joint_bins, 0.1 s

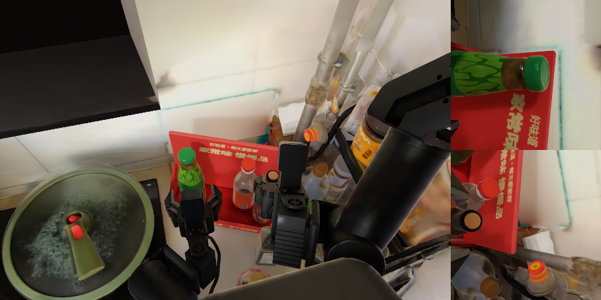R joints 64 -163 -27 -147 -132 -71 -78, 392 -138 289, 70 -23 -68, -31 -95 0, 55. L joints -7 23 -48 -113 35 22 52, 468 40 182, 93 -6 -35, -7 -100 -1, 92. Camera 117 47 924, 51 -13 -85, -23 -97 1

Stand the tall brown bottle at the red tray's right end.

126 129 127 126 127 129 127 133 128 129 129 123 130 132 131 219
